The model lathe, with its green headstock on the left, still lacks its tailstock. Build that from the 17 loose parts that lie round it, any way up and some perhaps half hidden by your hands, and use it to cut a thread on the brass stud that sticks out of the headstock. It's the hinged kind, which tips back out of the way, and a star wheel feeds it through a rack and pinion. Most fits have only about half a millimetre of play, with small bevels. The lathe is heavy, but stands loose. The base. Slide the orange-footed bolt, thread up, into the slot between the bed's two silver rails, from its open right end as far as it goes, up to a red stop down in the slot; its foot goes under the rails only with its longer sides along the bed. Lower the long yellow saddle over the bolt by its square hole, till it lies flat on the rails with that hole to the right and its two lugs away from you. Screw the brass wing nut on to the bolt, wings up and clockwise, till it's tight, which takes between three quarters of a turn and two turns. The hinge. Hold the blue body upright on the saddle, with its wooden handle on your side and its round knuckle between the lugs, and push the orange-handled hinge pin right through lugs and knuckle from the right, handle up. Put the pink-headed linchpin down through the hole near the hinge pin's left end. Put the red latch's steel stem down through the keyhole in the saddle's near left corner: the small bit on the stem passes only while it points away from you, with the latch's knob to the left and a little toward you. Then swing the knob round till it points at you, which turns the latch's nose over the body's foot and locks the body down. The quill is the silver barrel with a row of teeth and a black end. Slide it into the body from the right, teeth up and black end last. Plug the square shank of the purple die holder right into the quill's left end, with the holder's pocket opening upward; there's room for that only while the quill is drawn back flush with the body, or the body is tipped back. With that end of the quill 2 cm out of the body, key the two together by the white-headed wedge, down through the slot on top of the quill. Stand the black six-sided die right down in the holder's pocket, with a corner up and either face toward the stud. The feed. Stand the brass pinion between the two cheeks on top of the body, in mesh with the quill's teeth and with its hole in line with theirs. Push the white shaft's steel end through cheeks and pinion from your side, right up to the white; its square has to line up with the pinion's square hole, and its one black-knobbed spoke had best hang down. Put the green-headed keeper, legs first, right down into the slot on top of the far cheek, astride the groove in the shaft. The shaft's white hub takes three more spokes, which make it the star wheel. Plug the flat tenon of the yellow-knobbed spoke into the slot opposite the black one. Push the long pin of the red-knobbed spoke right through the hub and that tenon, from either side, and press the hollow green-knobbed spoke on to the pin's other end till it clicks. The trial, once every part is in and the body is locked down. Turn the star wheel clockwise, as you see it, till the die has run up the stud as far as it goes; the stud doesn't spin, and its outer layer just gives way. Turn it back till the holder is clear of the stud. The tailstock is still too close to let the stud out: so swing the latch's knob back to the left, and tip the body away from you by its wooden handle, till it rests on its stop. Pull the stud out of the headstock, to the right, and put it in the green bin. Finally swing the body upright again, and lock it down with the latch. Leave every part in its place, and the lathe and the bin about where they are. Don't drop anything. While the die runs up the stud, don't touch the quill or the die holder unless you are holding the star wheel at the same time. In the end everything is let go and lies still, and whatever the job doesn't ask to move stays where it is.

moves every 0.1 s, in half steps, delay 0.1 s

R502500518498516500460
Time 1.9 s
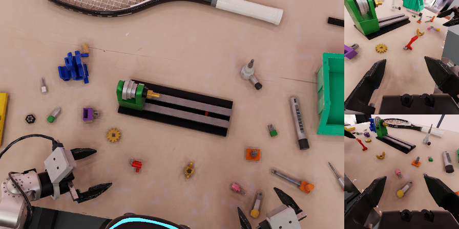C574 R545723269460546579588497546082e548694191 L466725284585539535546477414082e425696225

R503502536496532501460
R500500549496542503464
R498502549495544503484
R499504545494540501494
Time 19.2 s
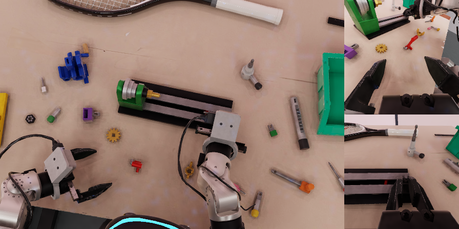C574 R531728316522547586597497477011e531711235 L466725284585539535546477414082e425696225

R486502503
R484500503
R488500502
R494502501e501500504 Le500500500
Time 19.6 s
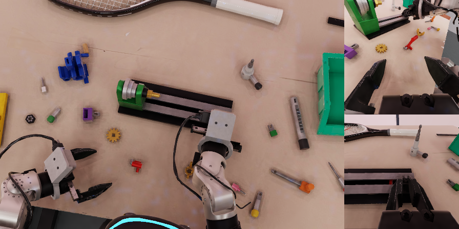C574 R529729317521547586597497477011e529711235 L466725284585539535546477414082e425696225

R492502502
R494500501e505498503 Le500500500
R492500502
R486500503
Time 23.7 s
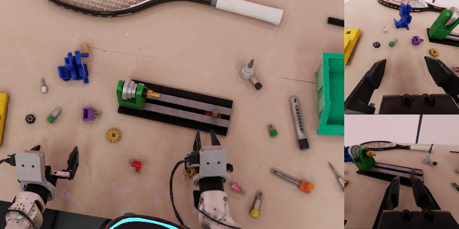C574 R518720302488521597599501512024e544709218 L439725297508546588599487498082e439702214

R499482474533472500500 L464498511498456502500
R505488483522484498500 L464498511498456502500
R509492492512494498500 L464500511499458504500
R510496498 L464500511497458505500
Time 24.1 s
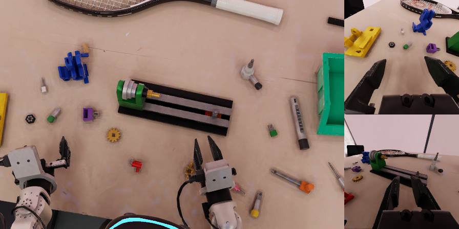C574 R517719299475509597597500525024e547707214 L433725299486546587597488522082e444706217

R512500498 L461500510497456505500
R514500499 L459502510497456507500
R514500499 L459502508497456507500e520516539
R510500500 L461504508495456507500
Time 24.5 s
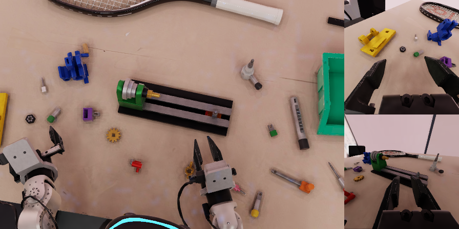C574 R517718299475508596597499526024e548707214 L425724302459546579586491550082e450710225

R508500500 L464500511497456505500
R504500501 L466502513499456504500
L461502510497454507500
L461502510497454507500
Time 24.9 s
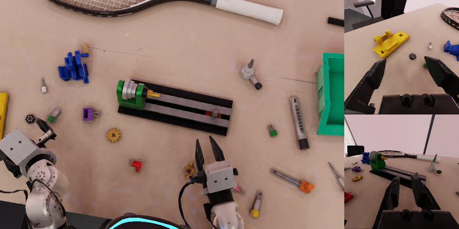C574 R518718299476508597597498525024e548707214 L419724304441546567572493569082e453712233

L464498511497456507500
L464498511497456507500
L464498511499456506500
L464500513499456506500
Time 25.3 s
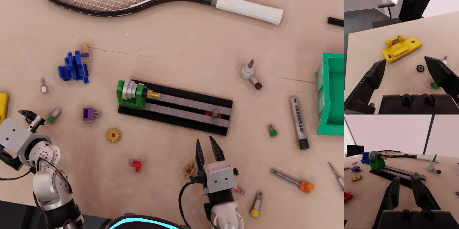C574 R518718299476508597597498524024e548707214 L411724306422544544548496588082e457712244

L464498513500456508500
L478496511499472506500
L482494510499476506500
L484490513499478506500
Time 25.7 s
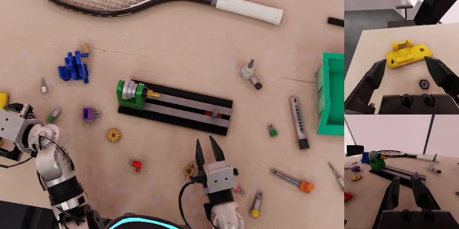C574 R518718299476508597597498524024e548707214 L406726307414543527529497596082e458711253

L483486518502476508500
L491490514501484506500
L493490514501488506500
L493486516501488506500
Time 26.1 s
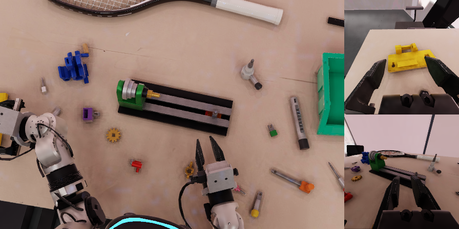C574 R518718299476508597597498524024e548707214 L402726307411542514515499599082e458708258

L489484518502486508500
L489486518502484508500
L491486518501486506500
L497486515503492505500
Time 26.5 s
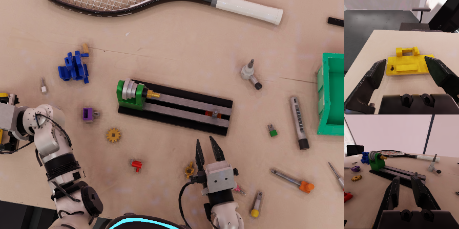C574 R518718299476508597597498524024e548707214 L399726308409541503503500600082e457706263

L503484514503500505500
L505482515503504505500
L506482517503504505500
L506482517503504505500
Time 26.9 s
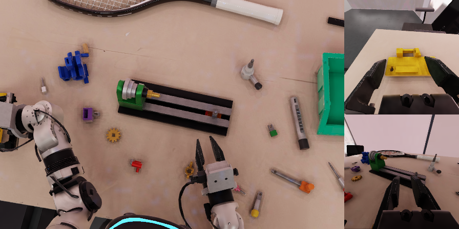C574 R518718299476508597597498524024e548707214 L399726308409541501501499600082e456705264

L505484515503504505500
L504490509
L501494506
L501496504
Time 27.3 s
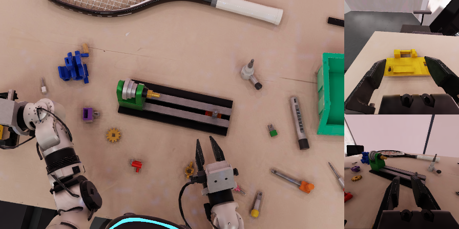C574 R518718299476508597597498524024e548707214 L399725309408539503502499600082e456705265

hold
hold
hold
L484506499
L471512500498500502500
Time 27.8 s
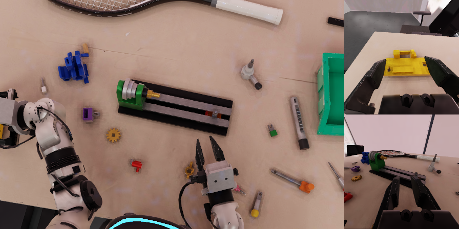C574 R518718299476508597597498524024e548707214 L399724310408538503502498600082e456704265

L469518500
L477522498
L479518498
L481514498500500500500
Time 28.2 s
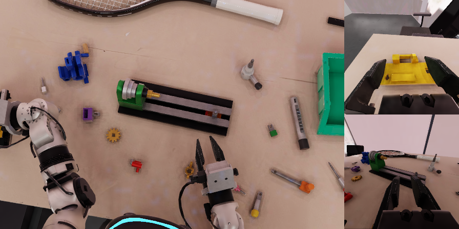C574 R518718299476508597597498524024e548707214 L394726310407537503503499600082e453704266

L484514499
L492512500
L489510498
L489510498
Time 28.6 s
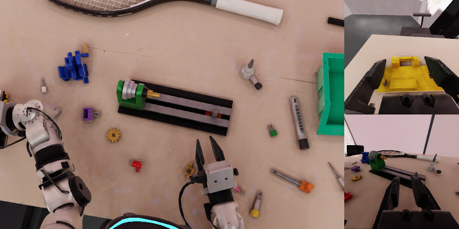C574 R518718299476508597597498524024e548707214 L392727310407536503503499600082e451703267

L485512497
L491512498
L495508497
L500506498502498500460
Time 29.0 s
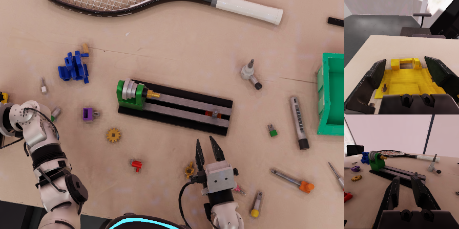C574 R518718299476508597597498524024e548707214 L390728310407536503503500600082e450702267

L500504498502498500460
L500504498500498498460
L500504498500500498460
L500504498500500498460
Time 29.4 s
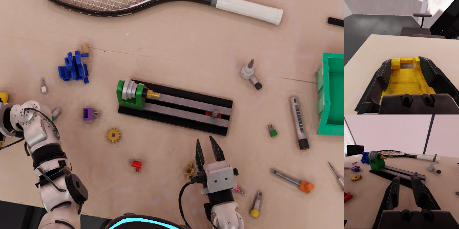C574 R518718299476508597597498524024e548707214 L390728310407536503503499600056e450702267

L500504498500500498460
hold
hold
hold
hold
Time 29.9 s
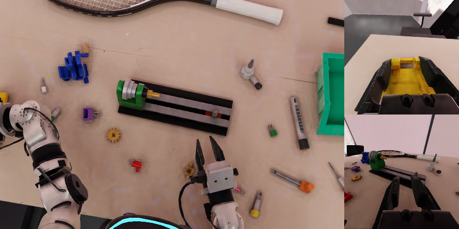C574 R518718299476508597597498524024e549706214 L390728310407536503503499600056e450702267

R521500504495486497500 L502490500
R540500508489470494500 L502478500
R559500511484462493500 L506456499
R562498512483460495500 L507436503
R564498514483462495500 L528432509503514505490
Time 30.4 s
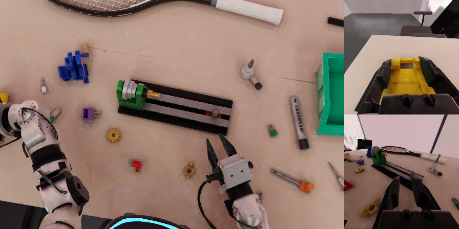C574 R524719300459515590591495542024e556701217 L391726309408538503503501600056e451703266

R566498515480462494500 L550442514503528505490
R568498513480462494500 L569450519503540505490
R572498512482462493500 L572446524504542507490
R553498508489478496500 L578448525504546507490
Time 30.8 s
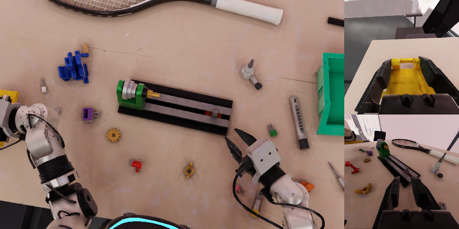C574 R534719302436529571574497568024e564694224 L400717311409536519522502598056e455707260

R534498505496494499500 L580450525504546507490
R516496501 L582452522504546507490
R513490505 L582454524504546507490
R513490505 L582456522503548505490
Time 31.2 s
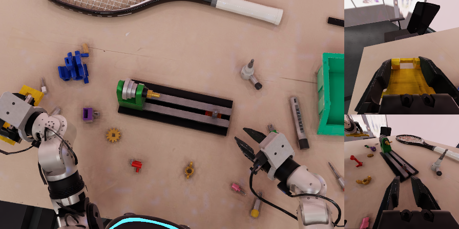C574 R537720302433531567571499571024e565693227 L414711314416533543547504588056e457710255

R513490505 L584458522503548505490
R511490506 L584458520503548504490
R507492505 L586460520501546504490
R505494503 L585462518501546504490
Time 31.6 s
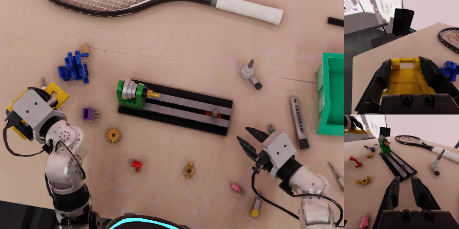C574 R538719302434531568571498570024e565692227 L426705317428531562567505574056e457710253

R502498502 L585462518501546506490
L585460518501548504490
L585460518501548504490
L585464516501546504490
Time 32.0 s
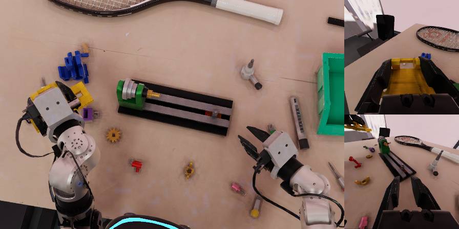C574 R539719302434531569572498570024e565692227 L440699319447530580584508553056e458710255

L583466516501546506490
L583464516501546504490
L585464516499546504490
L586466513499546504490
